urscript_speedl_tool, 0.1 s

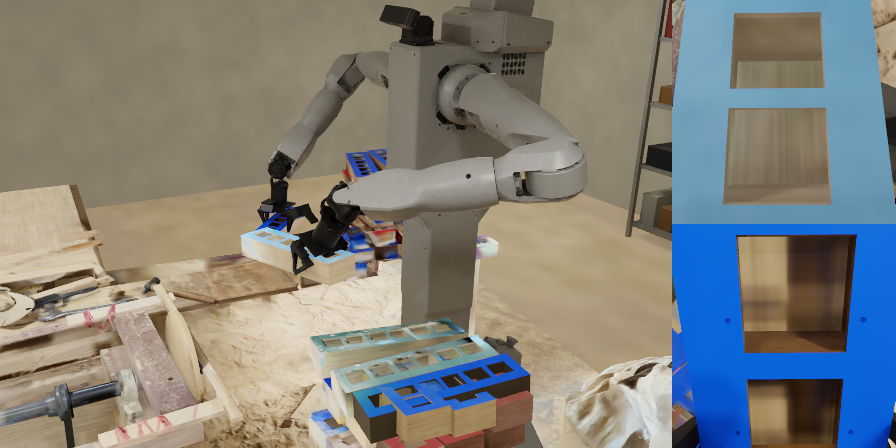R -205 870 2352, -7 99 -8, -94 -4 33, 82. L -62 657 1529, -39 84 38, 71 1 71, 79. Camera 1819, 0 34 94, 100 0 0

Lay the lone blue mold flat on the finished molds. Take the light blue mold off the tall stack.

speedl(in_tool([-0.031, -0.046, -0.007, 0.02, -0.01, -0.36]), a=5) # right
rq_move(78) # right
speedl(in_tool([0.078, 0.045, 0.114, -0.05, 0.02, 0.12]), a=5) # left
rq_move(75) # left
